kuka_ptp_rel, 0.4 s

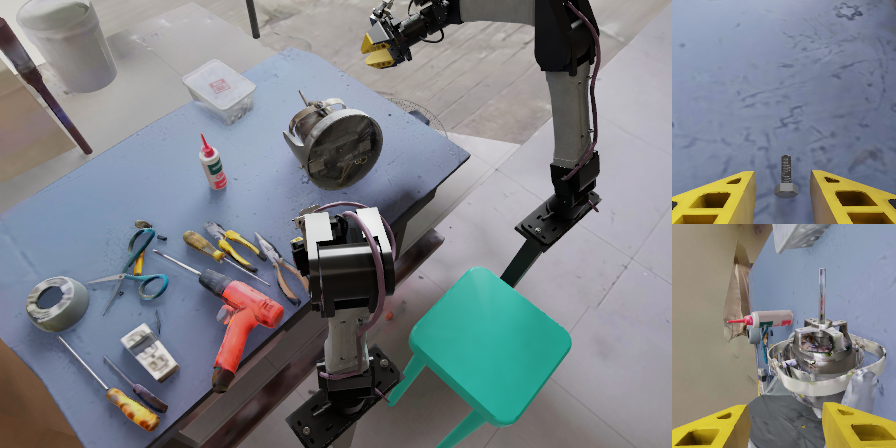R joints -2 122 98 -25 -61 38, 509 -176 183, 33 87 -36, -3 -37 -93, 35. L joints -33 98 11 55 -15 -9, 296 170 12, 83 -22 -52, -26 -97 -1, 26. Camera -120 439 840, 41 -35 -84, -63 -77 1

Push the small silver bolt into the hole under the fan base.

R: GRIP(34.6)
L: PTP_REL {A1 -0.63, A2 -0.26, A3 0.27, A4 -0.59, A5 -0.81, A6 -0.66}
L: GRIP(0.0)
